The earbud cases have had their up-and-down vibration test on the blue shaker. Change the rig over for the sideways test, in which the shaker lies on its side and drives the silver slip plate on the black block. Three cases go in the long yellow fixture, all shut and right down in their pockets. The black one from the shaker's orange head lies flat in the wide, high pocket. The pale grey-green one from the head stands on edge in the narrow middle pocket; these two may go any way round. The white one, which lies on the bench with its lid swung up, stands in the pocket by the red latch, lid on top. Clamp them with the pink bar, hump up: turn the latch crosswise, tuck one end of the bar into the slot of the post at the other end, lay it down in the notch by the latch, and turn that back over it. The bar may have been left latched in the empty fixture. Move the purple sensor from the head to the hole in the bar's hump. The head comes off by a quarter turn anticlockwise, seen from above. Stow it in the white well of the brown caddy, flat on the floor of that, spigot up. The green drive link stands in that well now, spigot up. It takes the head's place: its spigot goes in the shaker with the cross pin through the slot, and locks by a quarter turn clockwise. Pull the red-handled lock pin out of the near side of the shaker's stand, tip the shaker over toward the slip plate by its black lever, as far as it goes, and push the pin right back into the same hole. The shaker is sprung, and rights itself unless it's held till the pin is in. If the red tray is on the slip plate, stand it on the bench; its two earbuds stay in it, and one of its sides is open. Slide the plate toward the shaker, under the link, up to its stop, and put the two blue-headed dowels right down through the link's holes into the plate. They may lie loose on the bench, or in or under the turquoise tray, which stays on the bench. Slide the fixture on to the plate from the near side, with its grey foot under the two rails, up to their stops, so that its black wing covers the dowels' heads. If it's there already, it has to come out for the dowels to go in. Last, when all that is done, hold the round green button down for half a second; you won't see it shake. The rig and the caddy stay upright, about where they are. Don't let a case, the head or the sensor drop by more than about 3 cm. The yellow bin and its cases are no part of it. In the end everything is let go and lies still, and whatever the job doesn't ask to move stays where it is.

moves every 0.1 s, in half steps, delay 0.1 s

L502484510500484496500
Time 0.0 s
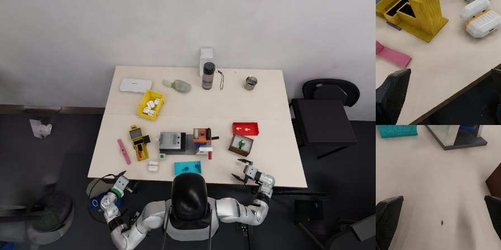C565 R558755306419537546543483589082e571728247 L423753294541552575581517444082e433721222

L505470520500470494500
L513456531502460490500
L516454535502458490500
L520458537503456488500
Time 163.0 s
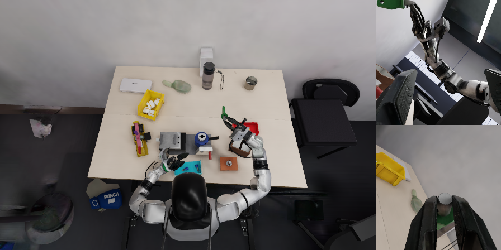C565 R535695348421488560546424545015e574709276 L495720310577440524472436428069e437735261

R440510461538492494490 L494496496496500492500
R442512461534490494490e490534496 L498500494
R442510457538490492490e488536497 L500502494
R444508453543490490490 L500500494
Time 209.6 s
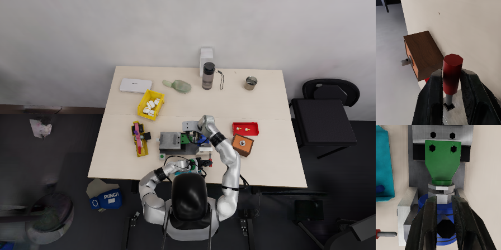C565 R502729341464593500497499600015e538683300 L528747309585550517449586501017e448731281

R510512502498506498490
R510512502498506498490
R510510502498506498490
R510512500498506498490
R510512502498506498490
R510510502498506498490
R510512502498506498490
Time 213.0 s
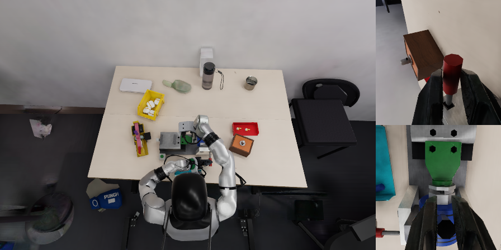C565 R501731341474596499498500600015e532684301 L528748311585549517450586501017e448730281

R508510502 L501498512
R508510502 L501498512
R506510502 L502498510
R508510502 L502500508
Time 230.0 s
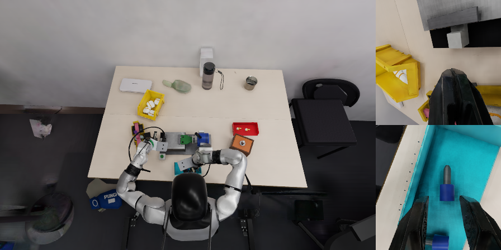C565 R494761303461590484463501593031e547691300 L452743343516582556479558421000e428714275

R498512502
R498510502
R500504502
R502502502500500500474
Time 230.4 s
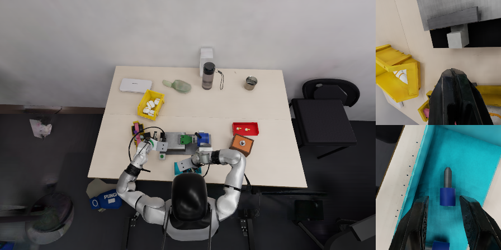C565 R494762303461590484463501593031e546692300 L452743343516582556479558421000e428714275

R502502502500500500474
R502500502500500500487
R502502502500500500492
R502502500500500500492
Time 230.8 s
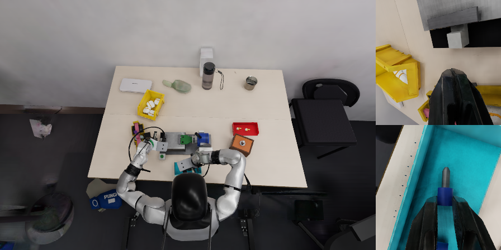C565 R494762303460590484463500593015e546692300 L452743343516582556479558421000e428714275

R502502500500500500492
R502500500
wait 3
R502486502 L491494472497494488500
R502470502 L485488443493490478500
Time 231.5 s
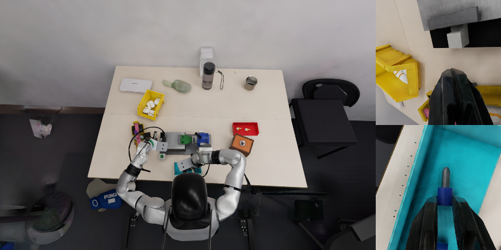C565 R494762304460590484463500593015e546691300 L451743342516582555480557420000e427713273

R498466498 L491482438495490476500
R496466500506492496490 L499474438497490474500
R496466508514486493490 L493472434497488472500
R497470512516484493490 L493474440497490474500
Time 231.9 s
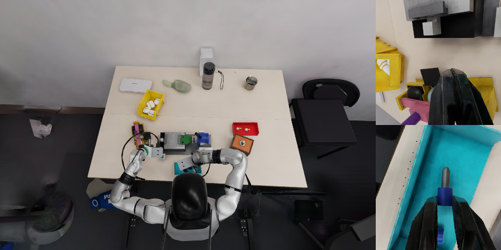C565 R495756305464592488460497592015e546687300 L447742328523583552496554416000e422712262

R499474514518480491490 L493468442501490472500
R499474518521478489490 L491466438501488472500
R501478518521480489490 L489470441501488476500
R501480516519482489490 L489464443501490474500
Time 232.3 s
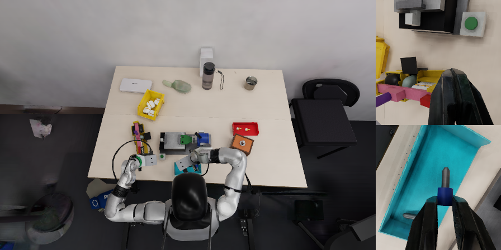C565 R495752308470595495449489585014e544682299 L445739317531580552512551415000e421713249

R501478520521480487490 L485470435499488474500
R499480518519480489490 L487476437497490478500
R501480520521480489490 L487476435497490478500
R501478522523480489490 L485480429495490476500
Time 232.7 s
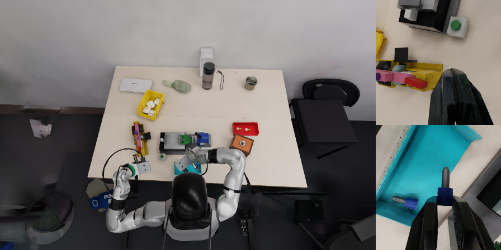C565 R496748311477597503439484578014e542678298 L442735306538575554527547416000e423716238

R499478520521480489490 L485484433495490478500e519494433
R499478524523478487490 L494488460497496488500e506478454
R499474528527476485490 L503494482
R497470532529472483490 L504496496
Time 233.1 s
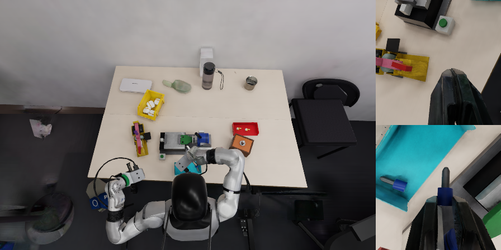C565 R496744316484598514428478566014e539674297 L440732298543572555535543417000e425716230

R497470532531472483490 L502504494
R496472534531470483490 L502506494e497480488
R496472534531472483490e488488493 L502508494e497476486
R495472532531472483490 L502504496
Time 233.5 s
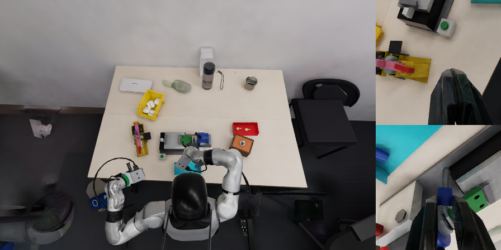C565 R496739321490595529416476549014e536670295 L440733298543573554534542416000e425714230

R493470532533472484490
R490468534535470484490
R495474532533472484490
R493476532533472484490
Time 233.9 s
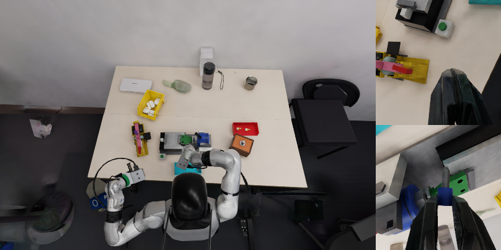C565 R495734327492589546407477529014e534667294 L440732298544572554535542416000e425713229

R492478534533472484490
R490480536535472484490 Le498486494
R490482536535472484490 Le498484494
R490488540535472484490
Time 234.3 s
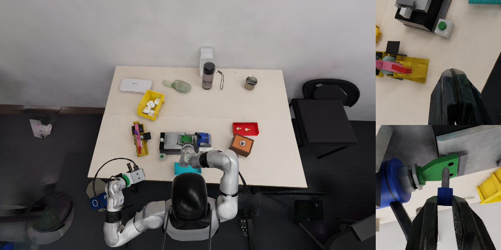C565 R493731332491579560402483508014e530666293 L440733298543572554534542416000e425712229

R490492546535472484490
R488500551533472484490
R489504554531476485490
R494504542523484489490e495524516
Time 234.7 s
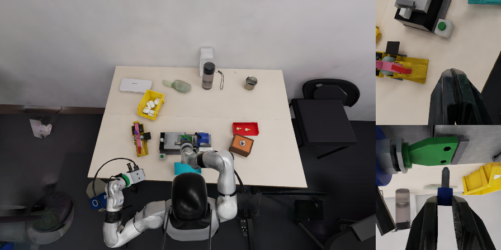C565 R491732339487569571401493488014e527668293 L440732298544572554534542416000e424711228

R494504536518488493490e501524516
R495502532516490495490
R493500528516490495490
R495502524512492497490
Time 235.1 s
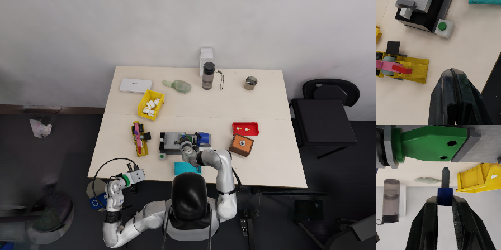C565 R490734343484564575402498481014e526672296 L440732298544572554534542416000e424711228

R497502524510492496490
R497502524510494496490
R497504522510494494490e506520510
R497504518508494496490e509520512
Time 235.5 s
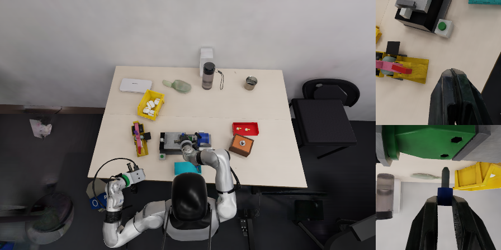C565 R489736346482561577403500477014e525674297 L440732298544572554534542416000e424711228

R497498514506496498490
R498490510506498498490
R500492506
R500494506
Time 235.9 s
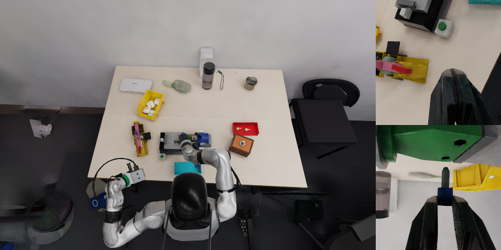C565 R489736347481560578403502475014e526676298 L440732298544572554534542416000e424711228

R500494506
R500494506
R500496504
hold
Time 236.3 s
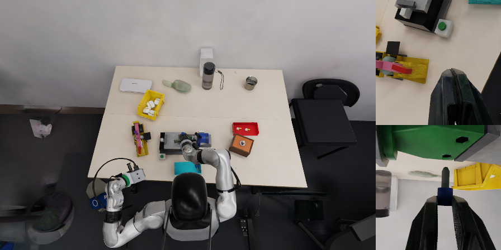C565 R489736347481559578403502475014e526676298 L440732298544572554534542416000e424711228

hold
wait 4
R498506498
R498512496500500498490
R498516496500500496490
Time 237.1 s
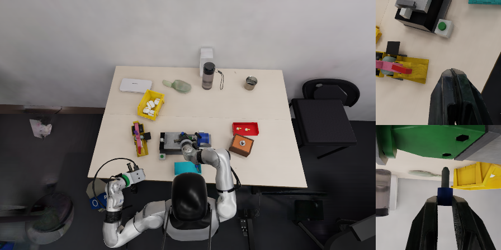C565 R488736347481559579403503474014e525676298 L440732298544572554534542416000e424711228

R502514498
R502508498
R502504500e510510506
R502504500e510510504
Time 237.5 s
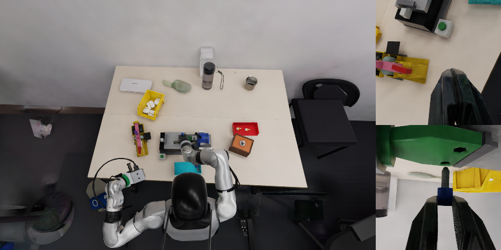C565 R489738347483559579403505475014e525677298 L440732298544572554534542416000e424711228

hold
hold
hold
hold
hold
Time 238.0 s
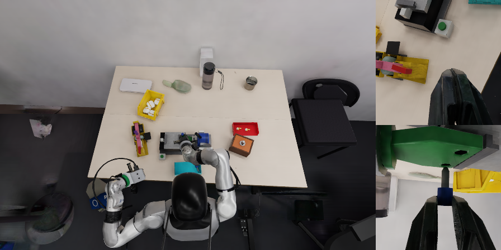C565 R488738347482559579403504475014e526678298 L440732298544572554534542416000e424711228

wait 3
R500502500
R500506500
R500508500
R500508502
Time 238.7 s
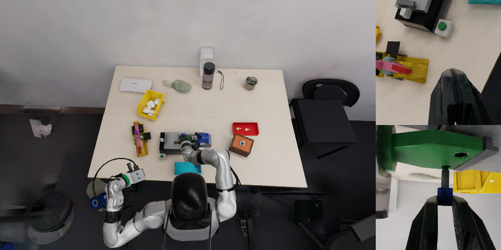C565 R489739347482559578403504475014e526679299 L440732298544572554534542416000e424711228

R498508502e508514506
R500508502e508516506
R498506500
hold
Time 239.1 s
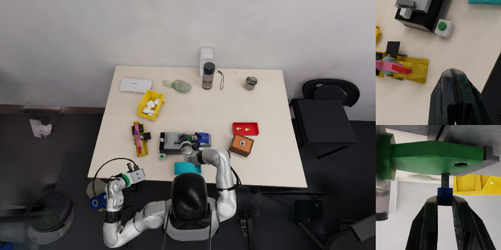C565 R489741347482559579403504475014e527681300 L440732298544572554534542416000e424711228

hold
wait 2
R498508498
R498514498
R500512500
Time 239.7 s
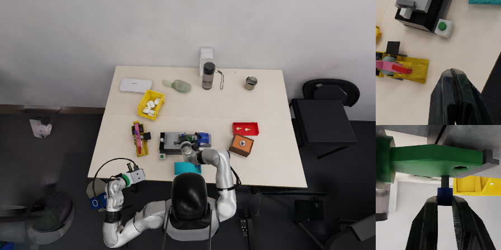C565 R488742347482559579403504475014e527682300 L440732298544572554534542416000e424711228

R500512502
R500514500500500500490
R500514500
R500508500e506512504
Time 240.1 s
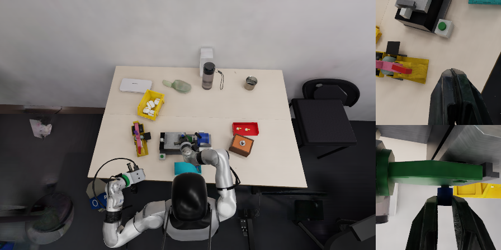C565 R489744347482559579403504475014e526684300 L440732298544572554534542416000e424711228

R500504500e508510502
hold
hold
hold
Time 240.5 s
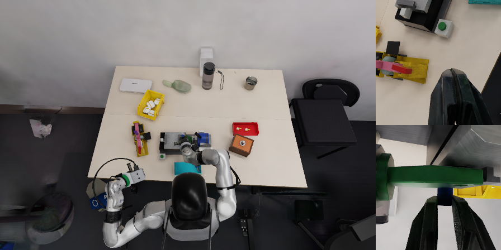C565 R489744347482559579403504475014e527685301 L440732298544572554534542416000e424711229

hold
R500502498498500500516 L526514505502508502500
R500502498498500500516 L553526513506518502500
R500502500498500500512 L573538513506524504500
L554528509504518502500
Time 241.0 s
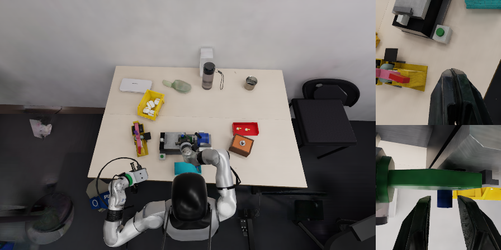C565 R488745347482560578403504475029e527685301 L447735300547571553528545415000e424711230

R505480488502502502500 L556524507502516504500
R507462474506502502500 L566522511504516506500
R508450464508500502500 L579528514504518508500
R501466472506498502500 L554524507500512504500
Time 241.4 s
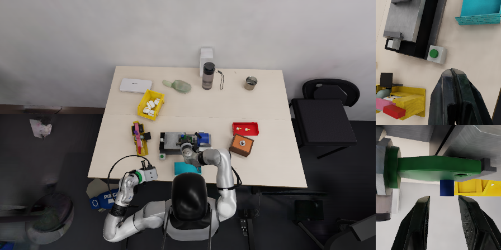C565 R490740344483558580403504476029e529682300 L458739303550571550518548414000e422710236

R501454484510498504500e518480495 L552522506498514506514
R500434494518498505500e520474491 L560522509498516508507
R498414496524498507500 L574524509497522512500e486454591
R494440492518496505500 L554526499492514506500e493464566
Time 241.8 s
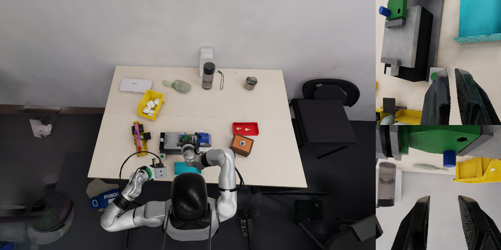C565 R491729342481550585403504476029e532676298 L468740306551572547505552415005e420707246

R500440496516498507500 L544532492488514505505
R506430498520498507500 L546530494488518505506
R510416500524498509500 L552528498489524512500
R506444498516498505500 L532532491487516511500
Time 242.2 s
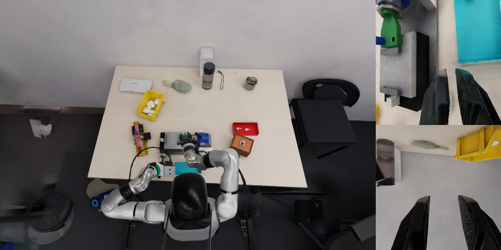C565 R492716342479539590403502476029e535671296 L478742307555575538493549413010e420706259

R510446502514498505500 L524530495487516513500
R514436505518498507500 L524524499489520514500
R518422507522498509500 L534516508493524512500
R510448502514496507500e531490487 L520518503496516510500
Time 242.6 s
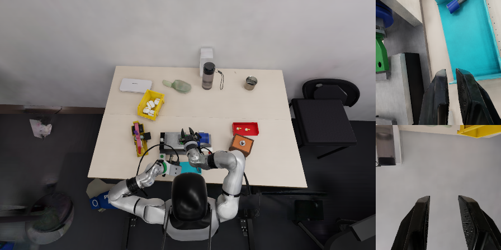C565 R495705344478528593403500477029e539666292 L484746307554580526479543412010e423710268

R512446505514496507500e533494488 L520514503498518510507
R512438507518496507500 L524510505498522510507
R514422507524496509500 L532506509498528510500
R506444504518494507500 L520508505498520510500
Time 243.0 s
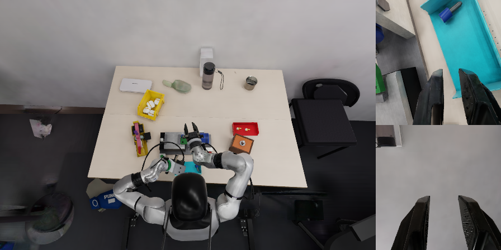C565 R498693346476517596403496476029e545664289 L489748308553583517467539414016e427711274

R512446507516496507500 L518508505500520510500
R518438511516496507500 L520506505500524508500
R525422513520498511500 L526504507500528508500
R516446509514498507500 L518504507500520506500
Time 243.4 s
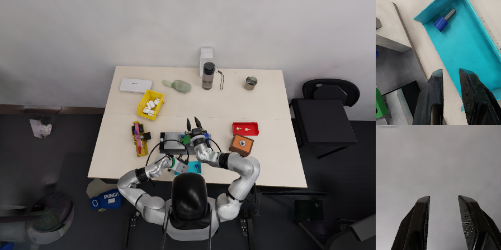C565 R501682347474505596404493474029e550662285 L492749308551586508454535418016e431712280

R518450509510498506500 L518504507502522508505
R524440509510498508500 L518502507502524508505
R532432511510500510500 L522500507502528508500
R520448509506500508500e523506487 L516502507502522506500
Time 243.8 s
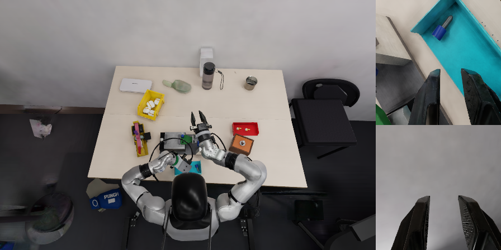C565 R506671349474497596404489473029e555662282 L495750309549587500442532425021e435712284

R508474506e514508499 L520502507502528508500
R498488502 L526504509502536510500
R494494498 L530504509501544512500
R496494500 L524506509499544514500
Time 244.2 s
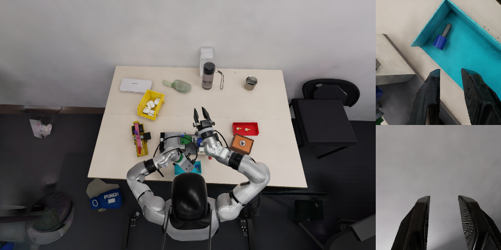C565 R508668350474497596404487474029e557662281 L500751309544589490428528437021e440712288

R496496500 L514502507502530510500
R496496500 L512502509502528508500
R496496500 L514500507502528508500e531474523
L518498509504530508500e537470526
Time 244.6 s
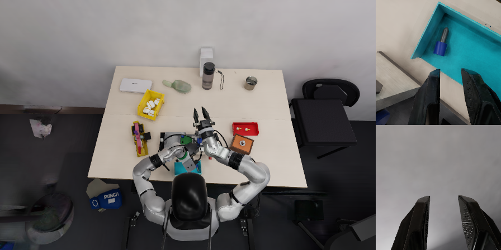C565 R507668350474496596404487474029e557662281 L502753310536591481416524452021e447711293

L516500505500528508500
L518502501498528506500
L516498505500528506500
L512494507502522506500
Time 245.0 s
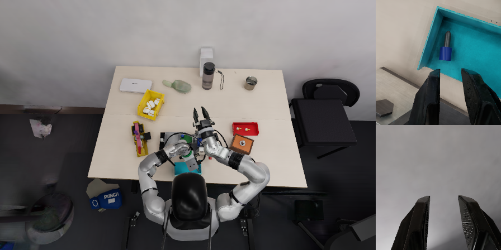C565 R507668350474496596404487473029e557662281 L505754311529592474408519465021e453708296

L508492504502514504500e520476511
L504492504504506502500e508476506
L504492502
L506494500
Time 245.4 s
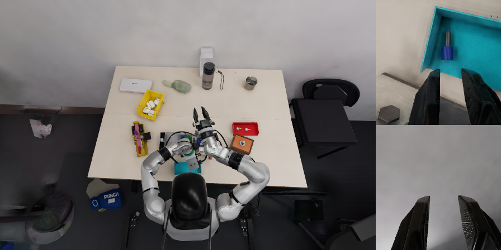C565 R507668350474496596404487473029e557662281 L505754311526593473406517469021e456707297

L508490502
L506492502
L504496500
L502498500
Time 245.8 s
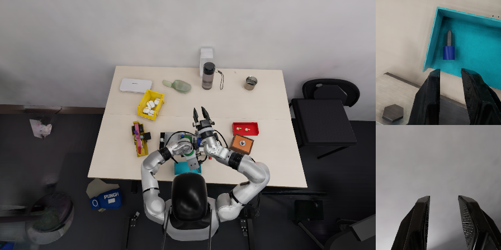C565 R507668350474496596404487473029e557662281 L506753311526593474406518471021e456706297

hold
hold
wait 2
L504514498
L506524494
